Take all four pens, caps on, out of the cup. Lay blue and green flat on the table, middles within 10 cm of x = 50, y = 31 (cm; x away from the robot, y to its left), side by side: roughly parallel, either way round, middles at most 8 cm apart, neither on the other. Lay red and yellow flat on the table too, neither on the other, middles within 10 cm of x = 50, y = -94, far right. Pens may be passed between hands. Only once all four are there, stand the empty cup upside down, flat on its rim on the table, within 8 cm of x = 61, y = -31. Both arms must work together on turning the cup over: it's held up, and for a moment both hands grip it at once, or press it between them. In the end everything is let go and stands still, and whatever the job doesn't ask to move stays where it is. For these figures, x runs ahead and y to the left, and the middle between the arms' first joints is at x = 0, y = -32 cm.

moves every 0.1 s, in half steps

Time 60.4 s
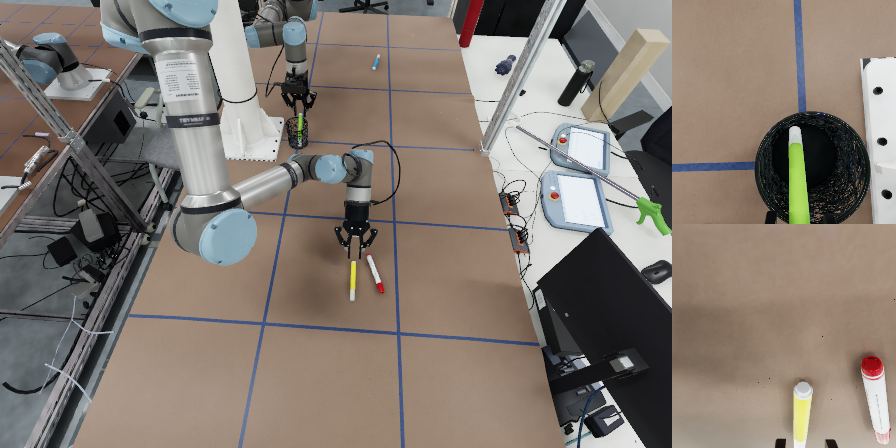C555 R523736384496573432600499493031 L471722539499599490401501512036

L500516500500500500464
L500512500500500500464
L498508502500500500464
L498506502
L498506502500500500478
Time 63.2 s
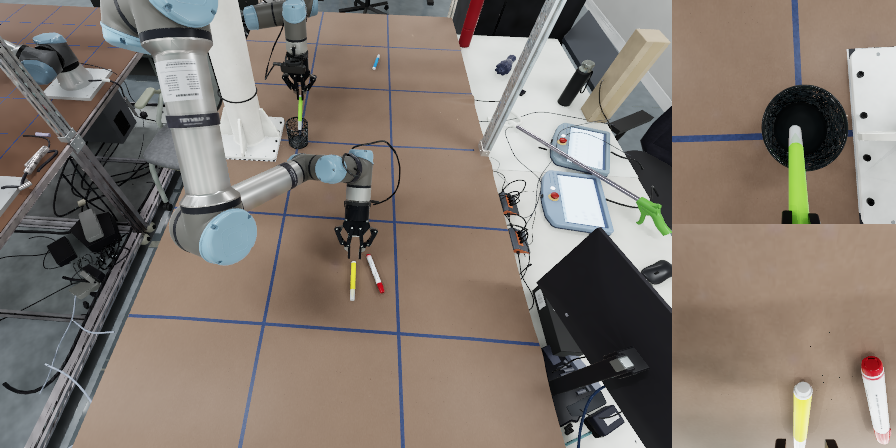C555 R523736384496573432600499493031 L472708548499599489401501512015

L505452511
L503448510
L503446510
L503446510
L503450508
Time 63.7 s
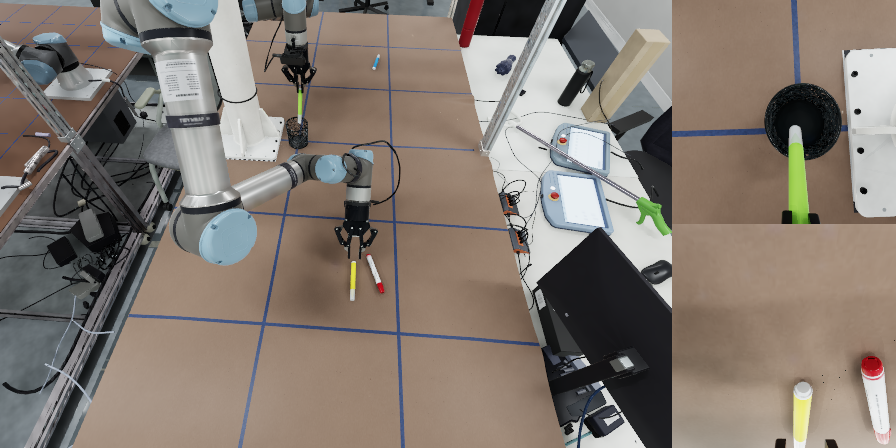C555 R523736384496573432600499493031 L472701550499599489401500512015

L507452509500484502490
L509452511500466504490
L509462509500468504490
L509460511500458504490
L510460513500450504490
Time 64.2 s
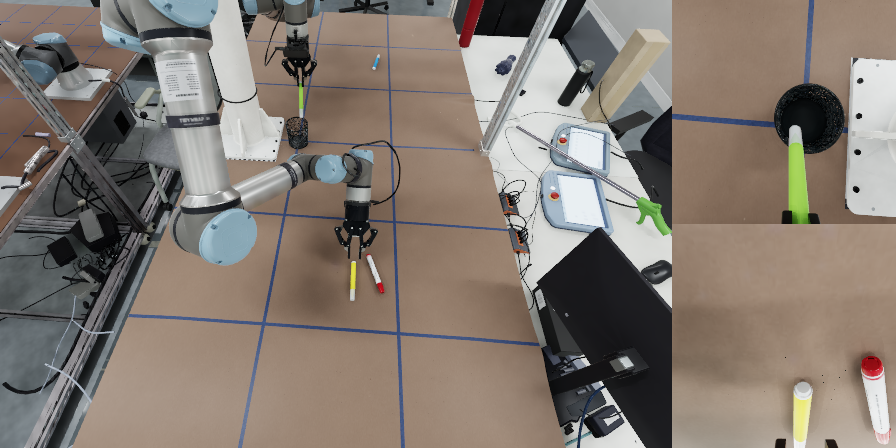C555 R523736384496573432600499493031 L473696552499599490400499498015

L510456515501444506490
L512452515499436506490
L510462513498450504490
L510460513498448504490
L510460513501448506490
